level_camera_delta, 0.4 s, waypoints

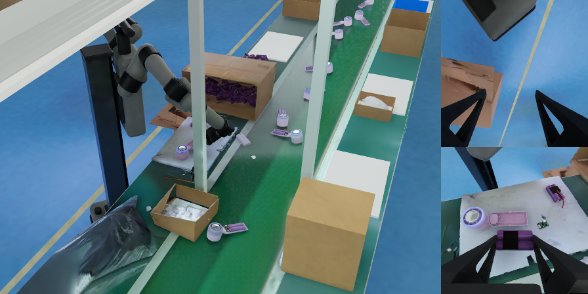R -69 1373 1984, -58 69 43, 60 0 80, 66. L -527 1441 2543, 0 100 1, -98 0 19, 89. Base. Camera 1449, 0 58 81, 100 0 0

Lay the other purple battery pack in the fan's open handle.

R497502499500498499489 L500500500500500500500 B500500500
